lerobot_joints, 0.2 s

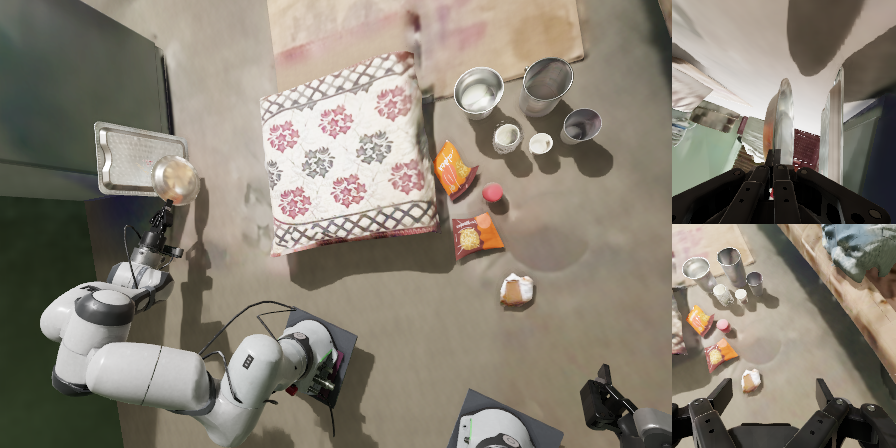R joints -4 -63 -7 -162 -3 126 -10, 349 -333 334, 46 -1 -89, 2 -100 2, 88. L joints 83 49 6 -101 -92 108 -54, 248 917 7, 94 14 -32, -25 91 -33, 2. Camera 491 -58 961, -11 35 -93, 29 -88 -36
{"right_j1.pos": -4.0, "right_j2.pos": -62.7, "right_j3.pos": -6.7, "right_j4.pos": -161.6, "right_j5.pos": -3.2, "right_j6.pos": 126.0, "right_j7.pos": -9.5, "right_grip.pos": 100, "left_j1.pos": 82.6, "left_j2.pos": 48.5, "left_j3.pos": 6.1, "left_j4.pos": -100.6, "left_j5.pos": -92.5, "left_j6.pos": 107.7, "left_j7.pos": -54.0, "left_grip.pos": 3}

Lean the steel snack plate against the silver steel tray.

{"right_j1.pos": -4.0, "right_j2.pos": -62.7, "right_j3.pos": -6.7, "right_j4.pos": -161.6, "right_j5.pos": -3.2, "right_j6.pos": 126.0, "right_j7.pos": -9.5, "right_grip.pos": 100, "left_j1.pos": 82.5, "left_j2.pos": 50.9, "left_j3.pos": 5.7, "left_j4.pos": -98.0, "left_j5.pos": -94.0, "left_j6.pos": 109.1, "left_j7.pos": -54.0, "left_grip.pos": 0}
